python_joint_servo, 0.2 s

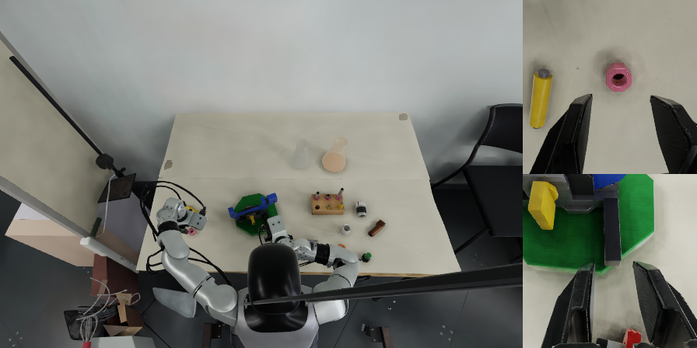R joints -52 -39 59 -28 94 31 -70, 287 -8 54, 73 24 -64, 31 -95 0, 27. L joints -92 68 -110 54 -25 -38 -68, 305 308 60, -4 -1 -100, -95 30 3, 42. Camera -96 17 1053, 53 1 -85, -3 -100 -3
right.servo_j([-0.914, -0.687, 1.027, -0.488, 1.649, 0.533, -1.229])
right.gripper.move(0.027)
left.servo_j([-1.600, 1.187, -1.915, 0.937, -0.434, -0.664, -1.180])
left.gripper.move(0.042)

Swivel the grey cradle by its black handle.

right.servo_j([-0.931, -0.635, 1.042, -0.348, 1.594, 0.531, -1.136])
right.gripper.move(0.028)
left.gripper.move(0.043)
